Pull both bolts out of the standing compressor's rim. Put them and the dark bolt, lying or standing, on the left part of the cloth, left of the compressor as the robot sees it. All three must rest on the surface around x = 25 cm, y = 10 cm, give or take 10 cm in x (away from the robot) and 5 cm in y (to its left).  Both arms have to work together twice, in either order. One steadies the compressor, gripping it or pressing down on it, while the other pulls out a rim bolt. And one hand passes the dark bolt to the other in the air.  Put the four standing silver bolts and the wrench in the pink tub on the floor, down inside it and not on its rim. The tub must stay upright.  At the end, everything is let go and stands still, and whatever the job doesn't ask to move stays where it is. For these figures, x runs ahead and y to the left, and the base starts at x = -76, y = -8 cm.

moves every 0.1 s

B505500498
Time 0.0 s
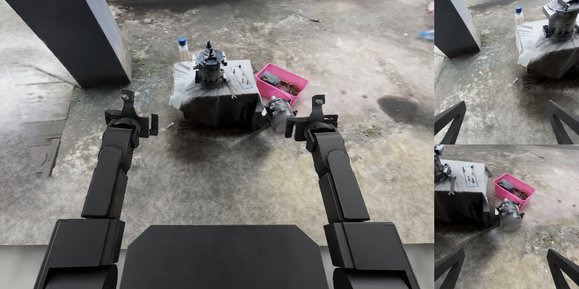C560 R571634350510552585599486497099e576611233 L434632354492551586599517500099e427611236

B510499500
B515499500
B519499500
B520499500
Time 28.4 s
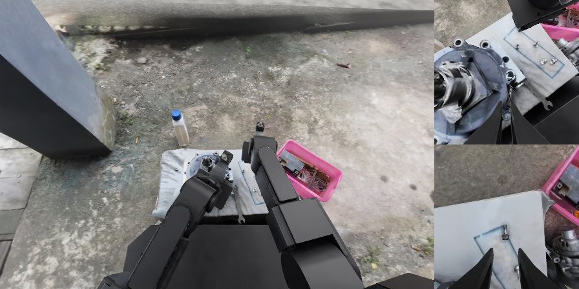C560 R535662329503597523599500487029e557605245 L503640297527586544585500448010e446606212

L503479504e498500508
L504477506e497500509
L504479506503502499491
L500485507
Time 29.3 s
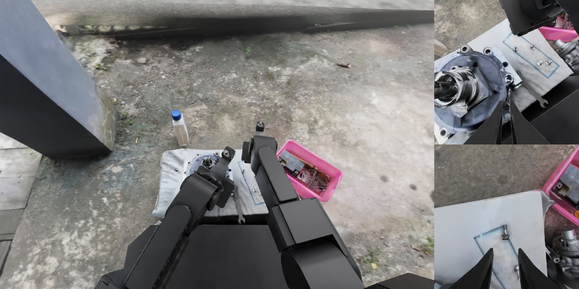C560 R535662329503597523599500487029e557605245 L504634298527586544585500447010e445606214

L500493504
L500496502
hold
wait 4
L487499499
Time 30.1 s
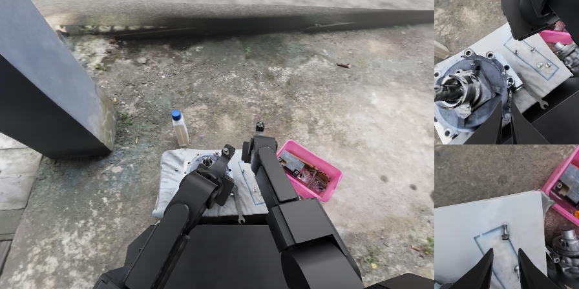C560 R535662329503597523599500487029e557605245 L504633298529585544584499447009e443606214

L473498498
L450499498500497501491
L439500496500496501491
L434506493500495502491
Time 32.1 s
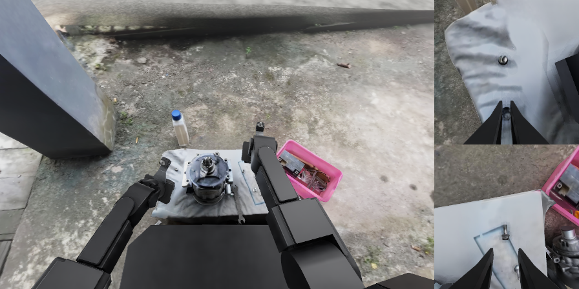C560 R535662329503597523599500487029e557605245 L458670307519585549593501463011e422600216

L505504498499499499521
L504503498500500500516
hold
L500501498
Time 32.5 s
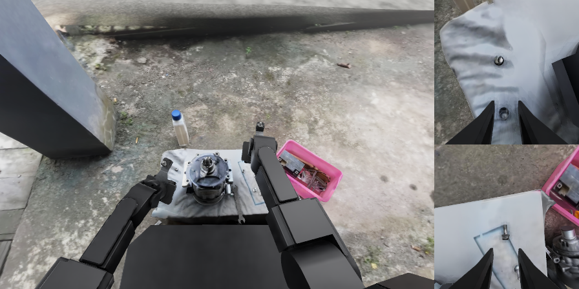C560 R535662329503597523599500487029e557605245 L459670307519585549593500463029e423601216

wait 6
R500507501 L501493500
R500515501 L501486500
R500524499 L503470502504504498500
R500527499 L503460502507508497500
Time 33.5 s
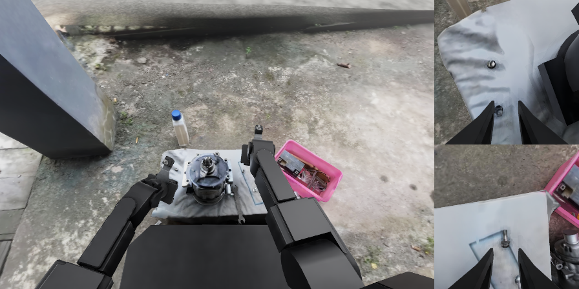C560 R535668330504597525599499488029e557605246 L462665306523584549591499459029e421600215

R500521500e506496512 L499449502513517497500
R499515499e507497511 L498443502517524496500
R503506502 L499439501520529496500
R504502501 L506438499522532494500
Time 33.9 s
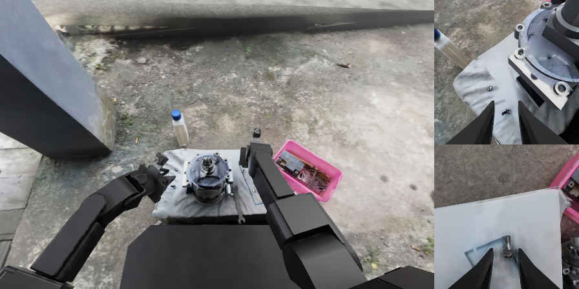C560 R534673330503597524599501487029e559604248 L465643306550568555571505429029e407592215

R503502500 L511441498521532494500
R503502500 L514443502522532495500
R503502500e509498506 L525450502523533495500
R503502500e510497506 L532458499522532495500
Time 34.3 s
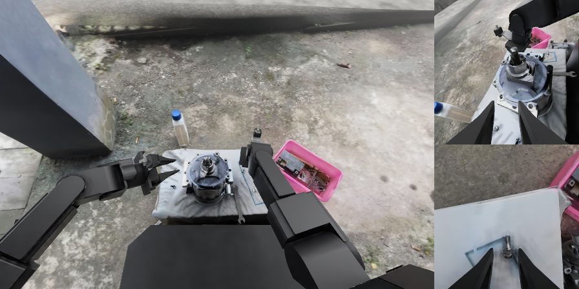C560 R534673330502597524599501486029e560604249 L474623305579545541533526409029e395583225

R504502499499499498471 L542464496520531494500
R502502499499500500471 L547467495519530495500
R501502499499500500486 L547470498515522496496
R501502498499501500489 L549471498510516495500
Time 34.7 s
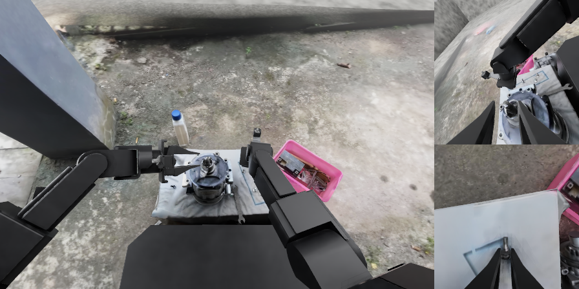C560 R535673330503597524599500487012e561604250 L492613304593533519502546411026e397583240

R501502498499500500489 L540478495506510497500
R500502498499500500489e508498503 L529483498503504499500
R501501498e508498503 L514489498
R501501498 L507491498501502498500
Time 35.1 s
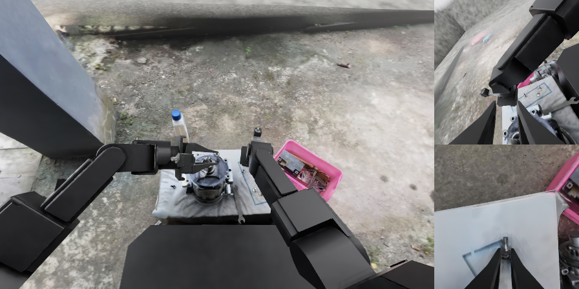C560 R535673330503597524599500487012e562603251 L501609304594531515498549413025e402586245

L501494499
L501495500
L501495499
L501495499
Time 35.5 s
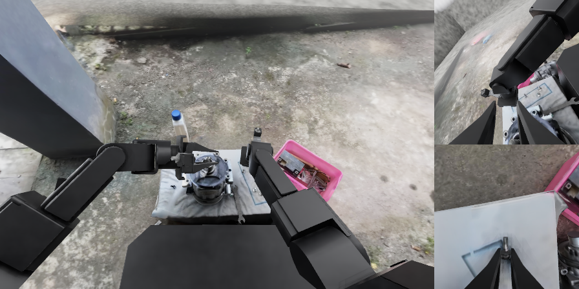C560 R535673331504597524599500486012e562603252 L501608304594530515498549413025e402586245

L501496499
L500498500
hold
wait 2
R500493499
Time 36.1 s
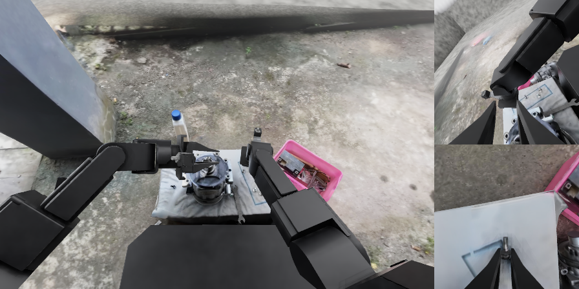C560 R535673330504597523599500486012e563604251 L502608304594530514498549413025e402586245

R500486499501499500490
R498475499505492498490
R495465500508487497490
R491458500514478494490
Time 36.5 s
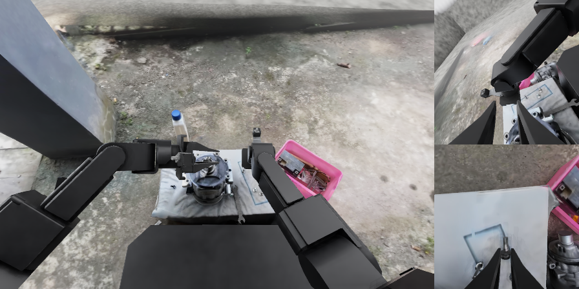C560 R535666327505596527600494500012e568604247 L502607304594530514498549413025e402586245

R488456498518470492490
R487457491518466492490
R487457490518465491490
R486455491520465495490
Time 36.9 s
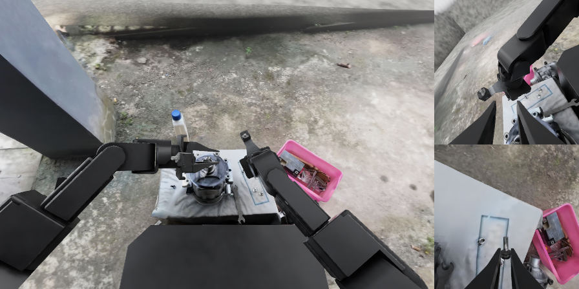C560 R532653323499587549587476544012e584602242 L502607304594530514498549413025e402586245

R483453490521464499490
R486454486521465502490
R485454485521465505490
R485454484519465507490
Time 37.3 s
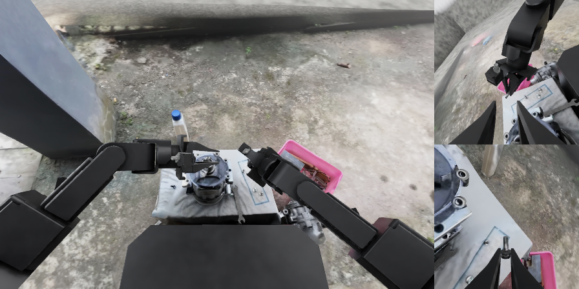C560 R527639318465570563556462573012e604593241 L502607304594530514498549413025e402586245

R484453483518465509490
R485451485516466512490
R485447489514466515490
R485450490511467516490
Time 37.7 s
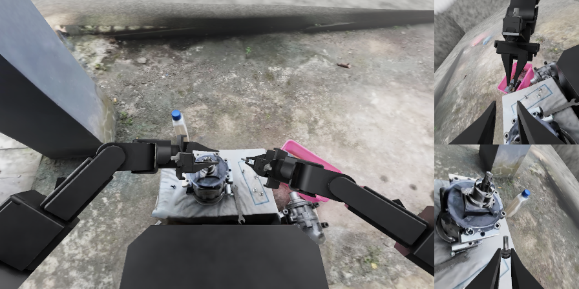C560 R521624310424548545523455586012e618581245 L502608304594530514498549413025e402586245

R485455489509469516490
R482468494506477513490
R483482499505484508490
R483492501503491504490
